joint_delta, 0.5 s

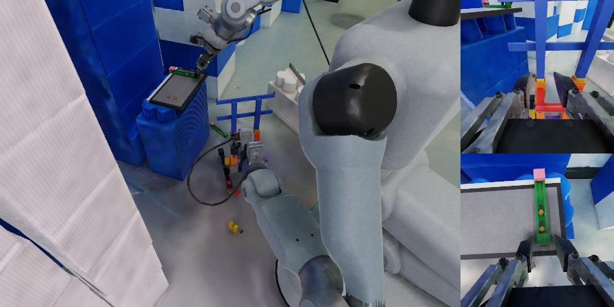R joints 43 75 -95 81 138 -26 29, 635 34 394, 45 23 -86, 46 -89 0, 31. L joints 101 -66 -19 -119 -8 0 7, 367 77 311, 84 -48 -26, -50 -87 0, 33. Camera -143 566 1000, 50 -44 -75, -66 -75 0

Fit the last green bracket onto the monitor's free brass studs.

R544427498609548546575501 L500500500500500500500501
